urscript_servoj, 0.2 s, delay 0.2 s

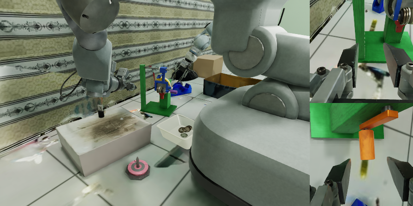R joints -1 30 -77 83 0 13 -17, 471 -239 165, 32 49 -81, 81 30 50, 45. L joints 30 -36 46 -74 -47 -23 34, 455 120 209, 35 -86 -37, -93 -38 0, 29. Camera -261 684 518, 64 -65 -40, -71 -70 0
servoj([-0.0089, 0.5309, -1.3509, 1.4418, 0.0034, 0.2256, -0.2987]) # right
rq_move(143) # right
servoj([0.5243, -0.6241, 0.8030, -1.2882, -0.8277, -0.4079, 0.5854]) # left
rq_move(182) # left

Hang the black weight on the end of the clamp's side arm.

rq_move(142) # right
servoj([0.5075, -0.4655, 0.7293, -1.2338, -0.8407, -0.3496, 0.7808]) # left
rq_move(143) # left
